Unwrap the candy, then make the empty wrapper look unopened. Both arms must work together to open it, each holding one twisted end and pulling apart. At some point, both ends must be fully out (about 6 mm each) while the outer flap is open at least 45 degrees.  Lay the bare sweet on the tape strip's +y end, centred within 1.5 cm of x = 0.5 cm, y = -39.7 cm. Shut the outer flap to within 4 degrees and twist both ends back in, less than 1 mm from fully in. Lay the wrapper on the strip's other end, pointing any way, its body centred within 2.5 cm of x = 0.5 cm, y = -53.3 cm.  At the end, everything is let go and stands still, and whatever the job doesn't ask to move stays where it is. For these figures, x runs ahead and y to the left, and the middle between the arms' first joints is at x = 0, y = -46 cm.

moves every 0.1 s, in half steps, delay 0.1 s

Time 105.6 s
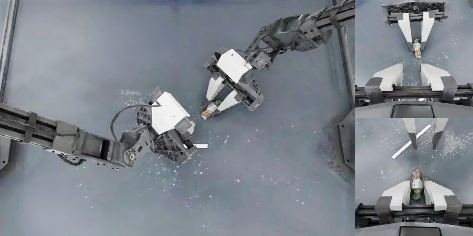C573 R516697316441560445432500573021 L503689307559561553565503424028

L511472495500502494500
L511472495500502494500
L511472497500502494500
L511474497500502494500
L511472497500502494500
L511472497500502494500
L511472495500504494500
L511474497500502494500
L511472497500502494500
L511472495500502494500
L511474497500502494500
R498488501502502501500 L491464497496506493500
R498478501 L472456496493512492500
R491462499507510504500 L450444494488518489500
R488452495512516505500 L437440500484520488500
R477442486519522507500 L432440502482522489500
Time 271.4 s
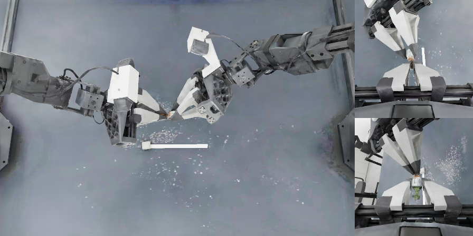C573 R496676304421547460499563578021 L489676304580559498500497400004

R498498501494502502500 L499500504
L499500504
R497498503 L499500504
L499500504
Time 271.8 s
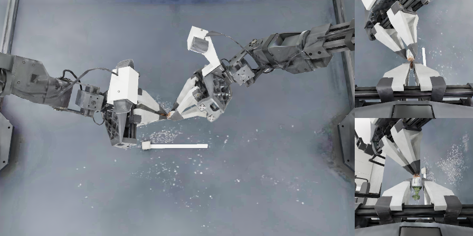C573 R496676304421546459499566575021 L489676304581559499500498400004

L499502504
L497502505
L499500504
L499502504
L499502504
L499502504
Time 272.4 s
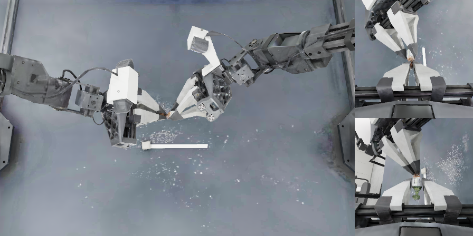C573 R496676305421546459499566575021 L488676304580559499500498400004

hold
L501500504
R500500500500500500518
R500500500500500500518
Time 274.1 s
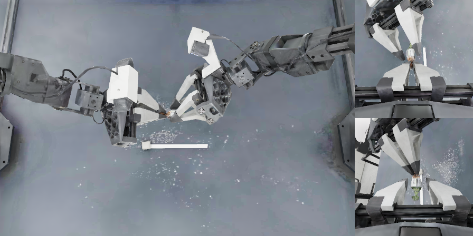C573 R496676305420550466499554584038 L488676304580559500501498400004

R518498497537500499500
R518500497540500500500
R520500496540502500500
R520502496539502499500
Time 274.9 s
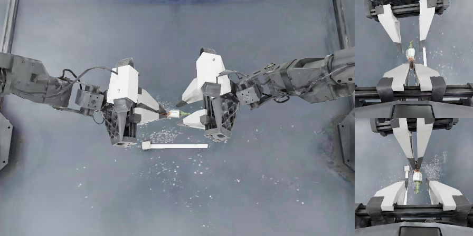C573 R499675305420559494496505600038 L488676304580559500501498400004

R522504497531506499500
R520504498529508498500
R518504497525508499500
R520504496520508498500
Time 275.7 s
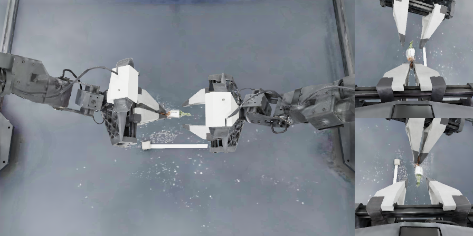C573 R502676305420558515498472596038 L488676304580560500501498400004

R508502498
R510502497
R508502498
R508502498
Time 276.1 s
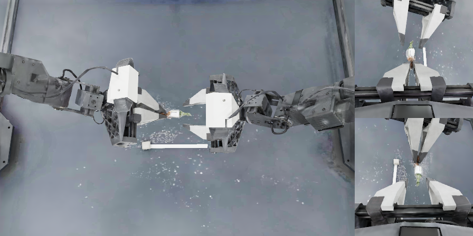C573 R502676305420558516499472596038 L488676304580560500501498400004

R507502496
R508502498
R507502496
R507502496
R507502496
R507502496
R507502496
R506500498
R504500499
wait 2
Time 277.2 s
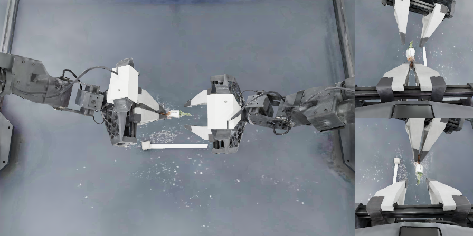C573 R503676305420558516498472596038 L488676304580560500501498400004

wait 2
R501502504500500500494
R501506504500500500494
R500506506500500500488
R499508509500500500488
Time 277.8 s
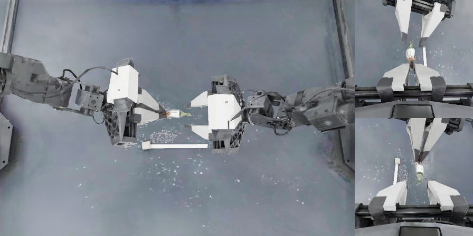C573 R503676304420558515498472596031 L488676304580560500501498400004

R501508510500500500488
R503510511499502498488
R503510510499502498492
R503510510
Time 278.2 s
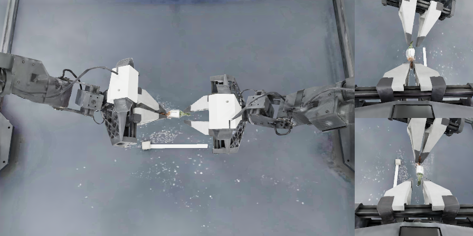C573 R503675305419557514497472596013 L488676304580560500501498400004

R502510508
R503510510
R502510508
R502510508
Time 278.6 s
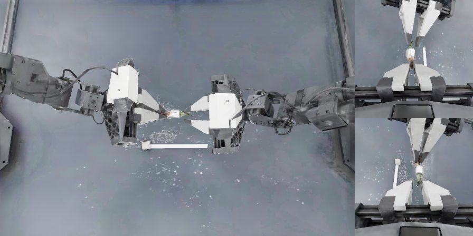C573 R503675305419557514497472596013 L488676304580560500501498400004

R502510508
R502510508
R502510508
R502510508
R502508506
R501504502
hold
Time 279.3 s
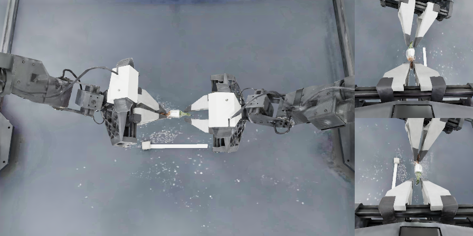C573 R503677305420558515498472596013 L488676304580560500501498400004

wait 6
R499502502
R499504502
hold
hold
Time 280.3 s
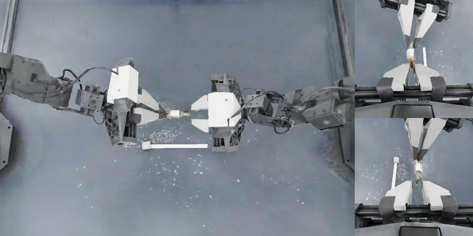C573 R503677306420558515498472596013 L488676304580560500501498400004

hold
hold
R499496502
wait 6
R496496499
R496496499
R496496499
R496496499
R496496499
R496496499
R496496499
R496496499
R494492500
R494494500
R496496501
R496494499
R496496499
R496496499
R496496499
R496496499500500500487
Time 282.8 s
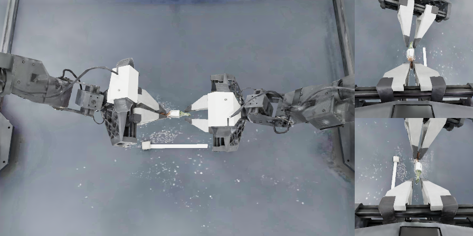C573 R503678306420558515498473596013 L488676304580560500501498400004

R494494500501500502487
R496494501
R496496501
R496496499
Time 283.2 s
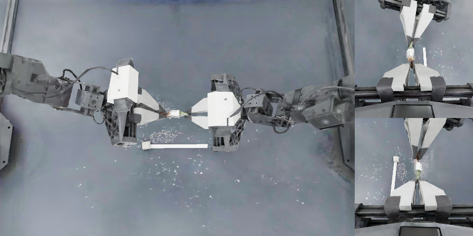C573 R503678306420559515498473596002 L488676304580560500501498400004

R496496499
R496494499
R496494499
R496496501
R496496499
R496496499
R496496499
R496494499
R496496499
R496494499
R496494501
R496494499
R496494499
R496496499
R496494499501500502514
R496494499501500502508
R496494499501500502505
R498496499
R498496499
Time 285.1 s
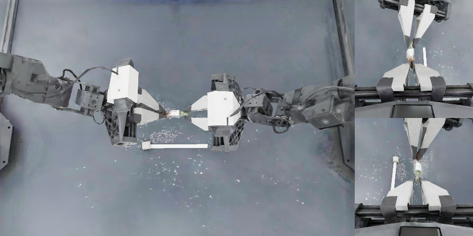C573 R503678306420558515498473596010 L488676304580560500501498400004

R498496499
R497496497
R496494499
R495494497
R495496497
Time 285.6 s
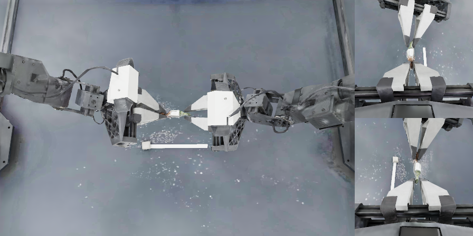C573 R503677306420558515499473596010 L488676304580560500501498400004

R495496497
R499498496
R497498497
R497498497
R499498496
R499498496
R499498496
R499498496
hold
R499498496
R497498497
R497496497
R499498496
R499498496502498499491
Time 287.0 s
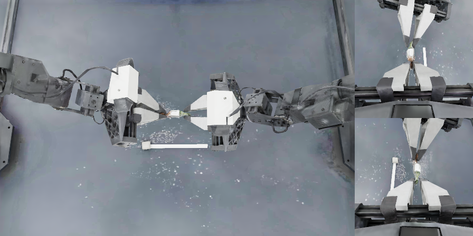C573 R503677306420558515499473596010 L488676304580560500501498400004

R499498496502498499491
R499498496500498500495
R499498496500498500495
R499498496500498500495
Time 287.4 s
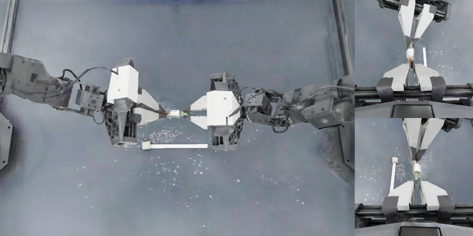C573 R503677307420558515498472596006 L488676304580560500501498400004

R499498496
R498498494
R499498496
R499498496
R499498496
R498496494
R498498494
R498498494
R499496496
R499498496
R499498496
R499496496
R499498496
R499498496
R499498496500500500514
R499498496
R499498496
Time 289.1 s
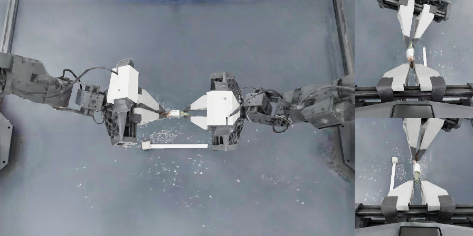C573 R503677307420558516499472596018 L488676304580560499501498400004

R499496496500498500492
R499498496500498500491
R498498494500498500494
R499498496
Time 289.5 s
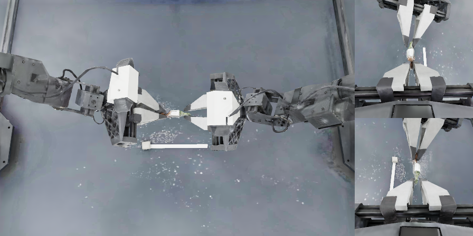C573 R503677307420558516498472596010 L488676304580560499501498400004

R497496497
R499498496
R499496496
R500494494
R501496496
R501496496
R501496496
R501496496
R501496496
R501496496
R501496496
R501496496
R501498496
R499496496
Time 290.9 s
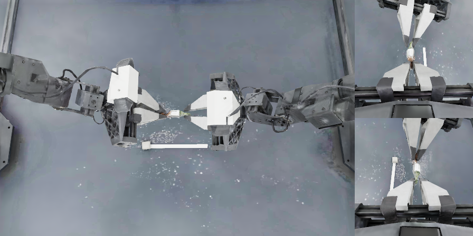C573 R503677307420558516498472596009 L488676304580560499501498400004

hold
hold
hold
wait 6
R500500500500500500491
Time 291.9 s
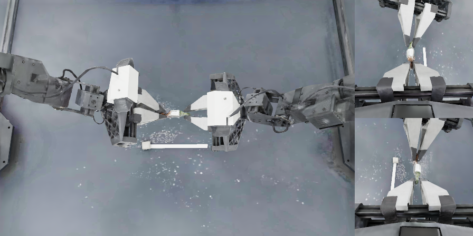C573 R503677306420558515498472596009 L488676304580560499501498400004

R500500500500500500491
R500500500500500500495
R500500500500500500495
R500502500500500500495
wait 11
R501500502500500500514
R500500500
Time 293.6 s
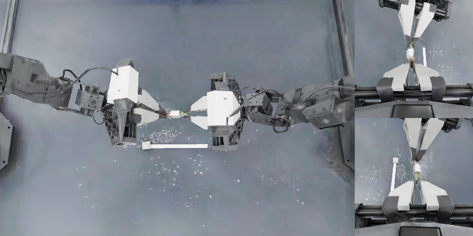C573 R503677306420558515498472596008 L488676304580560499501498400004

hold
R502502501499500498492
R504504499499500498491
R502502501499500498495
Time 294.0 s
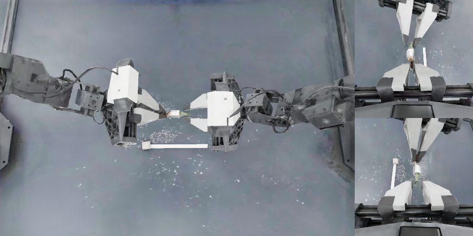C573 R502676306420557515498472596012 L488676304580560499501498400004

hold
hold
hold
R504504501
R504502501
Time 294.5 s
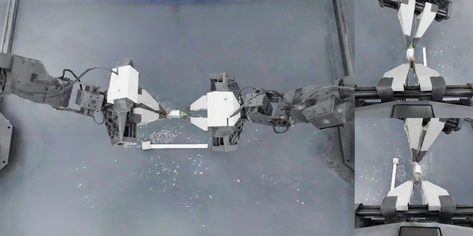C573 R503677306420558515498472596009 L488676304580560499501498400004

R502502501
R502502501
R502502501
R502502501
R502502501
R505502503
hold
R504502501
hold
R503502503
R503502503
R503502503
hold
R504502501
R504502501
R504502501
R505504503
R505502503
R503502503
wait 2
R502502501
R504502501
R502500501500500500491
R502500501500500500491
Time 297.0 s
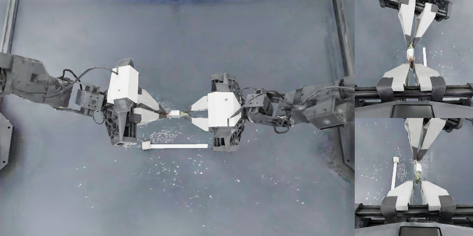C573 R503677306420558515497472596006 L488676304580560499501498400004

hold
hold
hold
hold
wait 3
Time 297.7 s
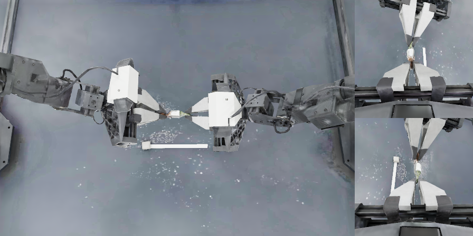C573 R503677306420558515497472596004 L489676304580559499501498400004

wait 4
R500500500
R496500501 L501500502
R494500502 L502500501
R494500502 L505500503
R490498501 L509500501
R489500499 L510502499
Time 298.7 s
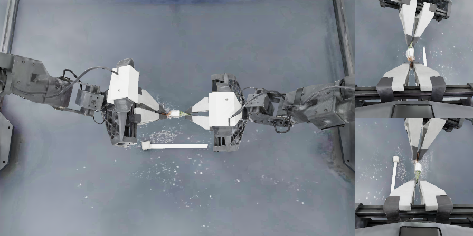C573 R503677306420558515497472596004 L489676304580560499501498400004

R487498500 L511500501
R485498500 L510498499
R484496501 L510498499
R485496500 L510496499
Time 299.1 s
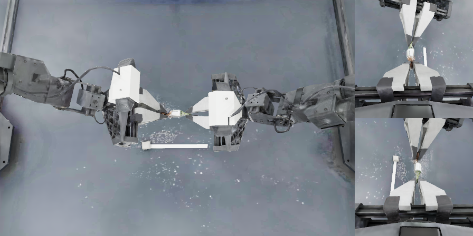C573 R504677306421559515498473596004 L489676304580560500501498400004

R485496498 L510498499
R483496499 L510498497
R484496501 L510496497
R483496499 L510496497
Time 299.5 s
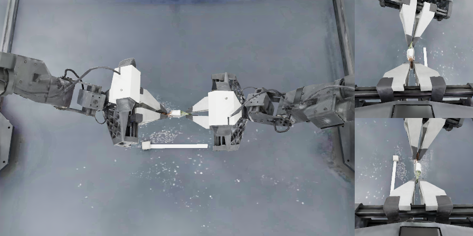C573 R504678306421559515498473596004 L489676304580560500501498400004

R483494499 L508498498
R485496498 L508498498
R483494499 L510496499
R485496498 L508498498
R485496498 L510496499
R483494499 L510496497
R485496498 L508498498
R485496498 L510496499
R485496498 L508498498
R485496498 L510496497
R485496498 L508496498
R487494498 L508496498
R491494499 L508496498
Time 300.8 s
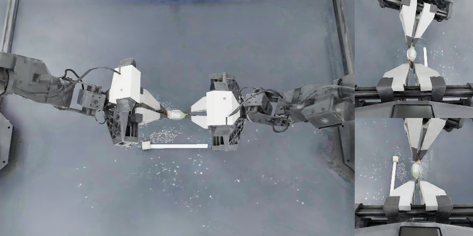C573 R503678306421559515498473596004 L489676305580560500501498400004

R493494498 L510494497
R495496497 L508496498
R495496497 L508498498
L508496498
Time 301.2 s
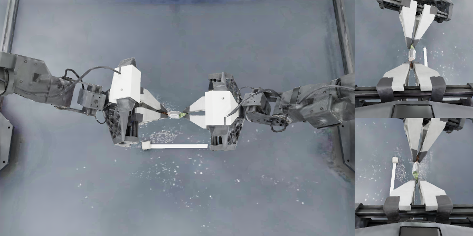C573 R502677306421559515498473596003 L489676305580560500501498400004

R497496497 L508496498
R497498497 L506498498
L506498498
L506500498
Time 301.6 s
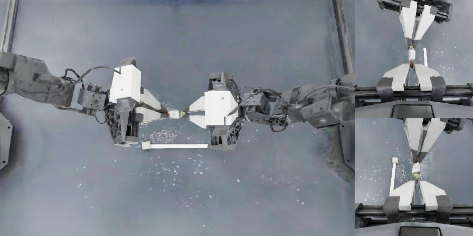C573 R502677306420559515498472596003 L489676305580560500501498400004

R497498497 L506498498
R499498498504500501498 L506498498493502498496
R499498498509500501498 L508496498487502498496
R499498498515500502498 L508498498481502500496
R500498500520502502498 L508498500477502499496
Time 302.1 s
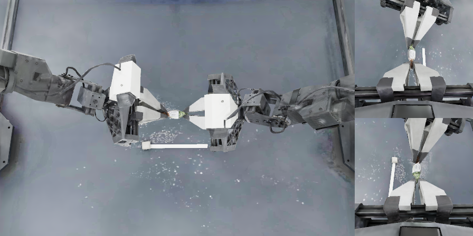C573 R502677306420558517497468595003 L489676304580560497502491400004

R499496498524502503498 L508498498472504498496
R499496498526502503498 L508498498468504497496
R501494498528502502498 L510496497463504497496
R501496496530500501498 L510496499460504498496
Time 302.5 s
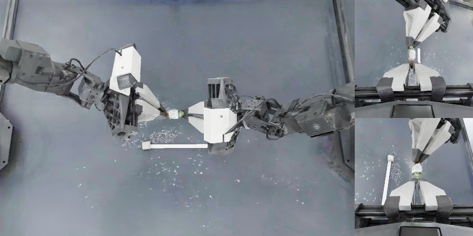C573 R502677307420555526497454589003 L489676304580558486503472404004

R501496496532500503498 L510496499458504498496
R501496498534500502498 L509496501457504496496
R501494496535500504498 L510494499455504497496
R501494496535500504498 L510494499455502497496
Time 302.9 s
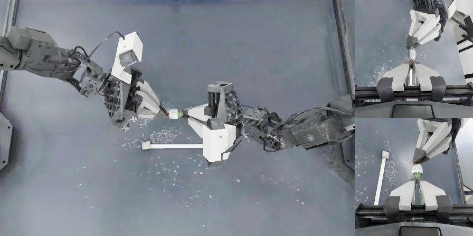C573 R501677307420549536497437578003 L489676304580552470503447415004

R503494495534498502498 L511494501457502496496
R501494496534498502498 L511496501457502496496
R501494496532498503498 L511494503459500496496
R500496494532498501498 L511494503461500495496
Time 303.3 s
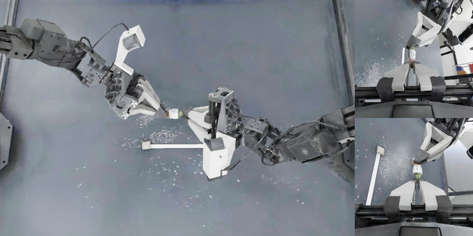C573 R502677308420538546497421561003 L489676304580541455503423436004

R500496494528498502498 L509496501465500496496
R498496494523498501498 L509494503470500497496
R498494494520498502498 L507494504474500497496
R498496494517498501498 L507494504478498496496
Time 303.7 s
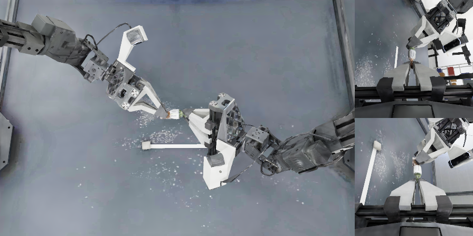C573 R502676307420532551497413549003 L489676304580532449503413451004

R498498494509498501498 L507494504487498498496
R496498495 L507496504495498497496
R498498494 L508496506
R497498497 L507494504
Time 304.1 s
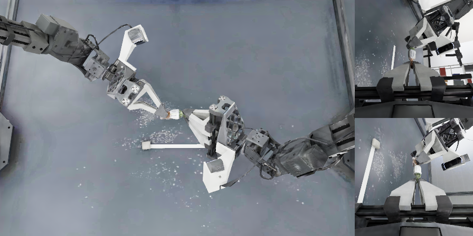C573 R502676307420528553497410544003 L489676304580528446503410457004

R497498497 L507494504
R497498497 L507494504
R497498497 L507494504
R497496497 L507494504
R496496495 L507494504
R497498497 L507494504
R499496496 L507496504
R499496496 L507494504
R496498495 L507494504
R497498497501498502520 L507496504
R499496496501498502520 L507494504
R499500496500498500515 L506494505
L504498501
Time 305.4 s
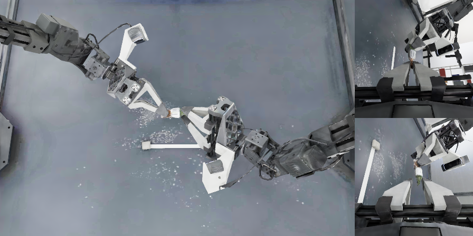C573 R501676307419527552498410543021 L490675305580527447503410458004

R504502501
R507502502
R507502502
R511502503
R516504504
R528504502
R537504503
R539504503491500499500 L509504489506502500496
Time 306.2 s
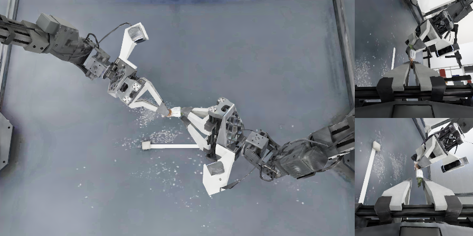C573 R502676306419527552498410543021 L490675305581527448502410457004

R535502504485500498500 L518508484511500501496
R532504503477500499500 L527516471517502501496
R535504504472502498500 L533518463523502499496
R539508505465502496500 L536524460529502499496
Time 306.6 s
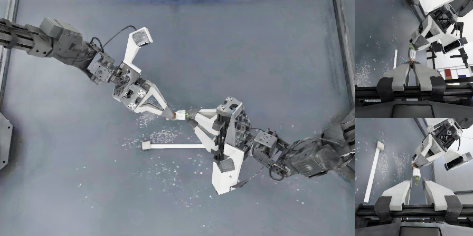C573 R505676305418531549498414551021 L493677303581531450502413450004

R542510508463502497500 L538526459530500501496
R545510511460504498500 L538534461532500501496
R545508509458504498500 L537538455534502502496
R544504507454506499500 L532542455537504503496
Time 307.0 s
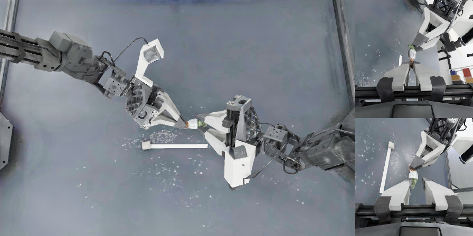C573 R510678302419543539495429570023 L500681299582539458502425434004

R544504506454506501500 L529546451535506504496
R547510504454506499505 L522546456535506504496
R552520499455504497505 L519542467532504503496
R553528488456502494500 L517534487530500501496
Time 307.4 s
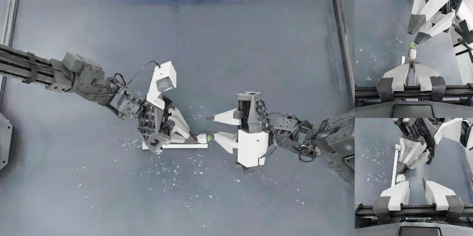C573 R515678300418551527499452588025 L505689293580549466501442418004

R554532486458500492500 L513530496525498501496
R552532484460500493500 L509524495521498500496
R548532487467500493500 L506518494515498500496
R539526492477500494500 L506508494508500500496
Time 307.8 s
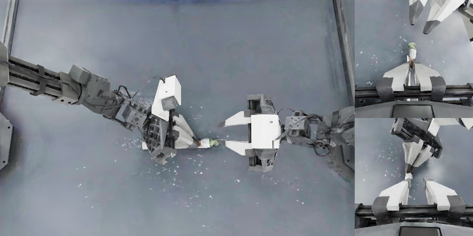C573 R521682296418556511499480598027 L507696292580554475501457410004

R536524495483500493500 L503502497
R532522496486502494500 L503498497
R533522498486502494500 L503498495
R530520501488502493500 L501496496
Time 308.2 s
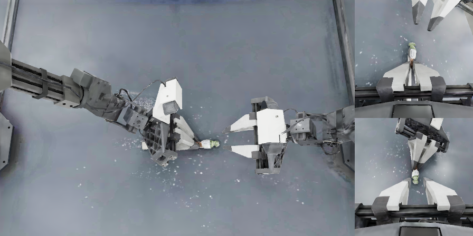C573 R524683293418558505498489599027 L507697292580555476502458409004

R530522503488502493500 L501498496
R530522501488504493500 L501496496
R530522501488504493500 L500498494
R528522504492504494500 L501496496
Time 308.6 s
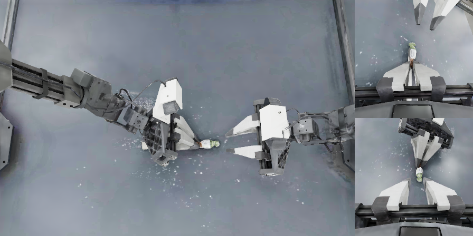C573 R525684291418558500498497600027 L507697292580555476502458409004

R526522509498504492500 L501496496
R524522509500504492500 L501498496
R522522510500504492500 L501496496
R522520510500502492500 L503494495
